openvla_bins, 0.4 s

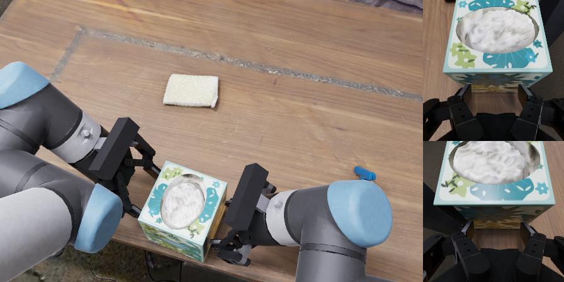R 24 143 701, -52 22 83, 38 -81 45, 65. L -112 92 716, 53 57 63, -36 82 -44, 65. Camera 759, 0 -48 -88

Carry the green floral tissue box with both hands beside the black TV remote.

127 126 120 131 126 127 196 128 129 127 126 129 128 195
